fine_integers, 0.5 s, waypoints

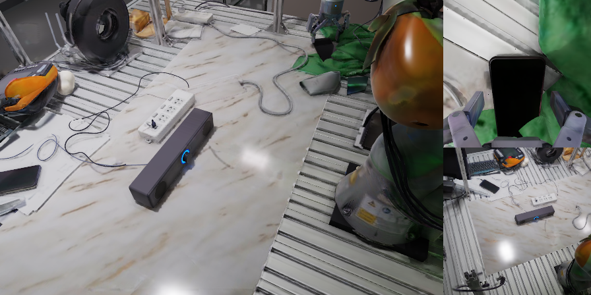R 309 -637 24, -2 3 -100, -86 -52 0, 87. Camera 118 495 654, 34 -57 -74, -88 -47 -5
30938,-63731,2371,-27230,15354,484,8711

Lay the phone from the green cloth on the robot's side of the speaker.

30948,-63730,597,-27222,15374,487,8741
